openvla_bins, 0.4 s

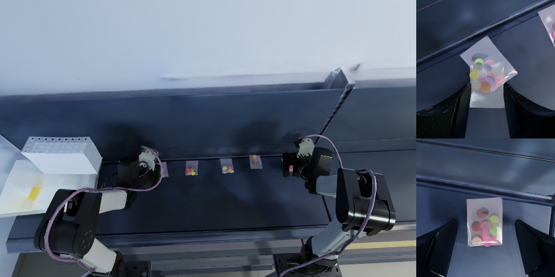R 350 106 1010, -17 -34 92, 98 -17 11, 81. L -215 148 981, 34 -27 90, 91 32 -25, 45. Camera 914, -1 -57 -82

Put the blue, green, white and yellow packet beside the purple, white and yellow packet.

128 128 128 128 128 128 238 130 117 110 127 128 127 100
